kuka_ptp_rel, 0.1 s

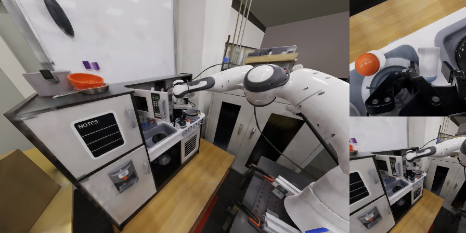R joints -29 65 46 -60 -27 100 31, 720 6 16, -19 24 -95, 42 90 14, 52. Camera 227 451 464, 67 -57 -48, -67 -74 -4

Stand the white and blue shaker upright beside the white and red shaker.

PTP_REL {A1 0.03, A2 -0.04, A3 -0.10, A4 0.04, A5 0.13, A6 -0.03, A7 -0.07}
GRIP(51.4)
